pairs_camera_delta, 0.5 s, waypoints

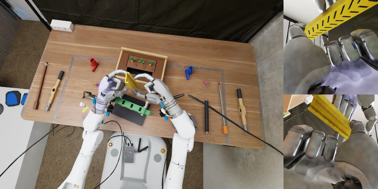R -29 -38 611, -98 -7 18, -12 97 -23, 36, tips -64 -138 231, -62 -186 232, -30 -142 132, -10 -145 128, 10 -152 121. L -58 -47 571, 91 -3 -41, 7 -97 22, 55, tips -61 141 217, -61 207 219, -24 158 120, -4 160 116, 15 166 107. Camera 882, 0 -27 -96

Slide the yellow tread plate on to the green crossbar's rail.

R: position x=+0 y=+0 z=+1 rotation rx=+0.2 ry=+0.2 rz=+0.2 grip=-36 index index_x=+0 index_y=+0 index_z=+0 ring ring_x=+0 ring_y=+0 ring_z=+0 | L: position x=+12 y=-2 z=-8 rotation rx=-0.4 ry=+0.1 rz=+0.0 grip=-6 thumb thumb_x=+0 thumb_y=+1 thumb_z=+0 index index_x=+0 index_y=-1 index_z=+0
